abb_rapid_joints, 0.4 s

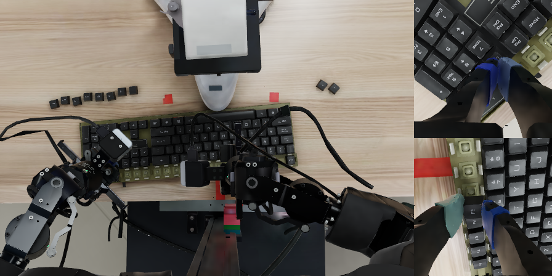R joints 15 27 -68 102 12 22 -62, 151 -18 51, 11 17 -98, 99 1 11, 16. L joints 19 -50 17 102 -25 -17 44, 154 211 40, 19 -19 -96, -71 -70 -1, 0. Camera 147 -7 853, 7 4 -100, -1 -100 -4
T_ROB_R: MoveAbsJ [15.1,26.7,-67.6,101.9,12.1,22.0,-62.4], vmax, fine, tool0;
T_ROB_R: g_MoveTo 15.8;
T_ROB_L: MoveAbsJ [19.1,-49.9,17.3,102.0,-25.4,-17.2,43.6], vmax, fine, tool0;
T_ROB_L: g_MoveTo 0.0;

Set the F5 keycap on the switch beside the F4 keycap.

T_ROB_R: MoveAbsJ [15.1,26.3,-67.7,101.6,12.3,22.2,-62.5], vmax, fine, tool0;
T_ROB_R: g_MoveTo 10.7;
